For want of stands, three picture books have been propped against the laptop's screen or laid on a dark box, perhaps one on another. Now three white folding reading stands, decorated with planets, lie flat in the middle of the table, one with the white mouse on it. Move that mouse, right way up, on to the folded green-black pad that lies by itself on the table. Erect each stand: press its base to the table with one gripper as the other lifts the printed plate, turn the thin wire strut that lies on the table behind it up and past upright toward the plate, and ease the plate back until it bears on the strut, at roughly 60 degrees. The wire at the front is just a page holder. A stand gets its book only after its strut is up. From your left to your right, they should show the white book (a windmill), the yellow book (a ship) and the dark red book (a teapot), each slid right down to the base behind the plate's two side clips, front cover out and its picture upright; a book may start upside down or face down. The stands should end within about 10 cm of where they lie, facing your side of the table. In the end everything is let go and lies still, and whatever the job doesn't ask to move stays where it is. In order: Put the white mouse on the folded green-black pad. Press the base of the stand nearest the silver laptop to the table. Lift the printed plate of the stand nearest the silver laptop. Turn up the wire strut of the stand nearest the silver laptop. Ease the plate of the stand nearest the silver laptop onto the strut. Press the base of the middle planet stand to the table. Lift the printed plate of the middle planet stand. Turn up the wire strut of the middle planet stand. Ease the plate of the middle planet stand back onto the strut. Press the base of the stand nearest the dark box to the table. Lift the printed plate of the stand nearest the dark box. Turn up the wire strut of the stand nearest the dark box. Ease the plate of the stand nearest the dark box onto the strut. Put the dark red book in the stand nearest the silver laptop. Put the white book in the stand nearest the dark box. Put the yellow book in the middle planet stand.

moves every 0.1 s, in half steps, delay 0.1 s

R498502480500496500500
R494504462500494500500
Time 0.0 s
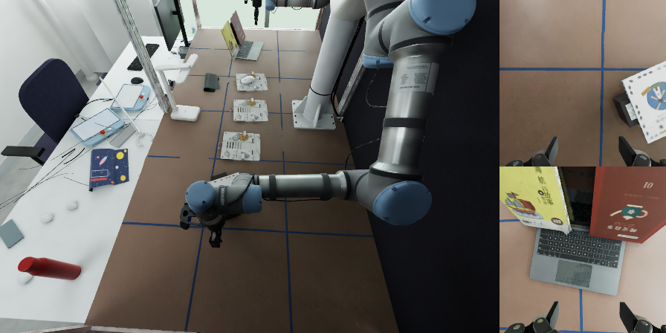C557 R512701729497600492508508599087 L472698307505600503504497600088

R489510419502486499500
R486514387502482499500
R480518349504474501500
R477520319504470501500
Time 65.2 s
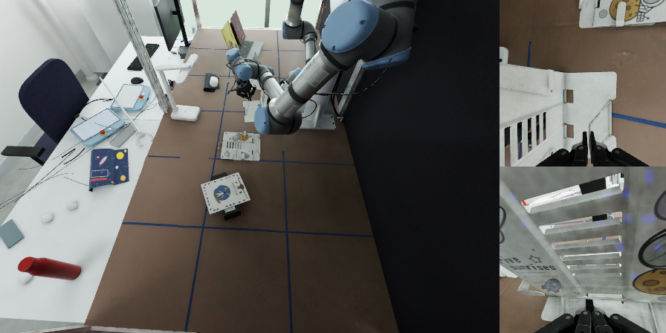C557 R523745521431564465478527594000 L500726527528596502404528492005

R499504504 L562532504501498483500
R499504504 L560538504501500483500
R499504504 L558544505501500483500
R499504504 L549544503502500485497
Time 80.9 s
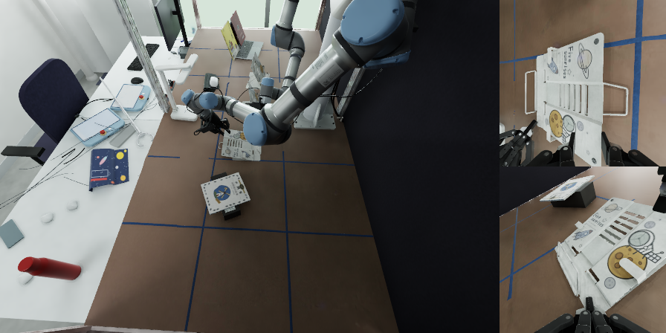C557 R514745468484568428420533550000 L465734463552585499415552502041

R503508501 L553400496
R503508501 L563398495
R503508501 L578402494
R503508501 L588406493
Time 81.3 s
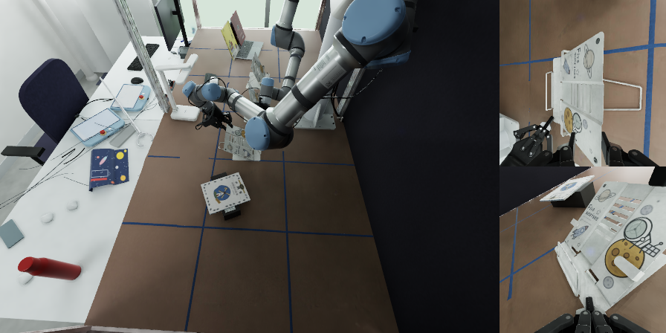C557 R514745468484568428420533550000 L470722463553585499415553502041

R503508501 L599416494
R503508501 L607422494
R503508501 L611432494
R503508501 L616440495
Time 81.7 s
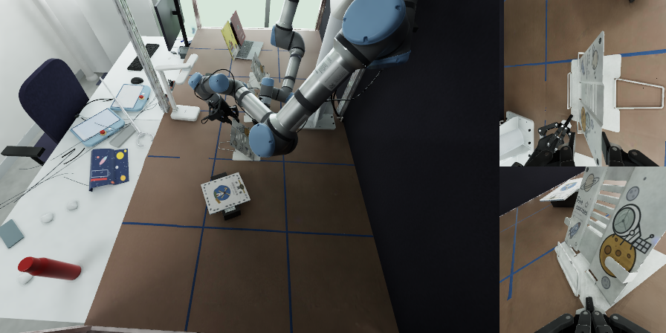C557 R514745468484568428420533550000 L481711462552585499415552502041

R503508501 L618450496
R503508501 L618456496
R503508501 L614468496
R503508501 L610476497
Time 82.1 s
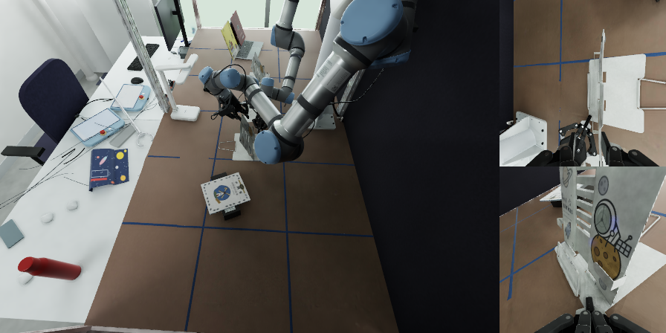C557 R514745468484568428420533550000 L494704462552585499415552502041

R503508501 L601484496
R503508501 L593492496
R503508501 L579496496
R503508501 L566500498
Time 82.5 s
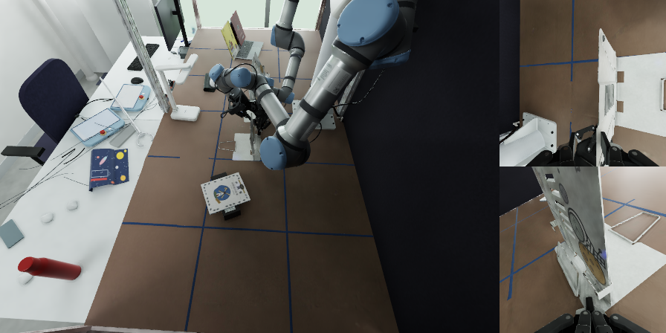C557 R514745468484568428420533550000 L506702462552585499415552502041

R503508501 L547502498
R503508501 L533504498
R503508501 L523504499
R503508501 L515504500
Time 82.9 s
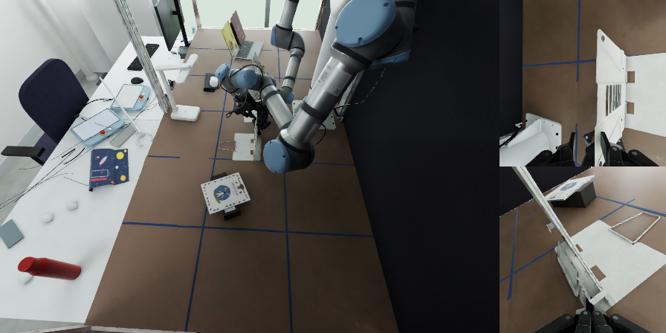C557 R514745468484568428420533550000 L512701462553585499415553502041

R503508501 L496490499
R503508501 L479478500
R503508501 L439470500500500506500
R503508501 L400466502500500515500
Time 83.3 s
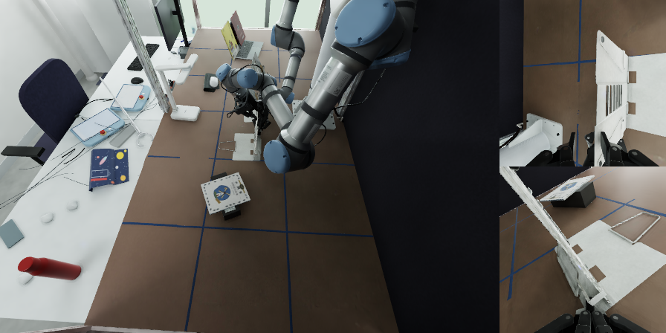C557 R514745468484568428420533550000 L513700461553585499415553502041

R503508501 L358478501500500525500
R503508501 L325488498501500535500
R503508501 L309518486501500544500
R503508501 L303544474500500548500
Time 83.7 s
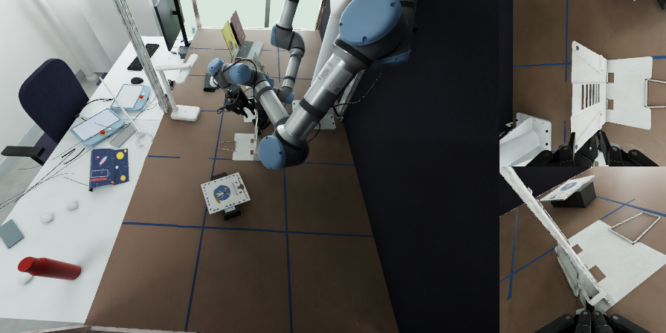C557 R514745468484568428420533550000 L497697462545590499410545502041

R503508501 L307574460501498550500
R503508501 L312594450501498550500
R503508501 L321612443500498548500
R503508501 L328626439502498547500
